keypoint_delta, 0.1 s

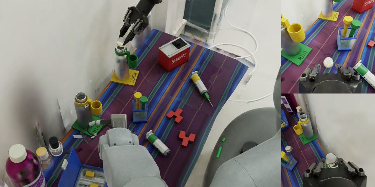R -62 876 933, -54 78 -32, -52 0 86, 29. L -61 1024 646, -3 79 62, 100 0 4, 41. Camera 1068, 0 78 62, 100 0 0

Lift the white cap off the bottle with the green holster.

R535506478477498533509498484 L500500500504500501495500500
